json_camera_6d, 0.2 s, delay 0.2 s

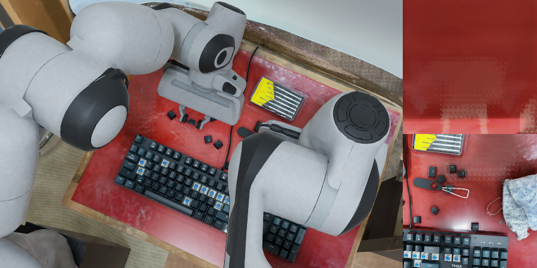R 186 47 877, -2 24 97, 94 33 -6, 78. L -21 -31 1194, -30 83 48, 92 39 -10, 28. Camera 1166, 0 -24 -97
{"right": {"position": [0.186, 0.047, 0.877], "rotation": [0.340, -0.911, 0.233, 0.940, 0.334, -0.065], "gripper": 0.078}, "left": {"position": [-0.021, -0.031, 1.194], "rotation": [0.267, -0.410, 0.872, 0.917, 0.386, -0.099], "gripper": 0.028}}

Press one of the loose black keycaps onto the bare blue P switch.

{"right": {"position": [0.186, 0.047, 0.877], "rotation": [0.340, -0.911, 0.233, 0.940, 0.334, -0.065], "gripper": 0.078}, "left": {"position": [-0.021, -0.031, 1.194], "rotation": [0.267, -0.409, 0.873, 0.917, 0.387, -0.099], "gripper": 0.014}}
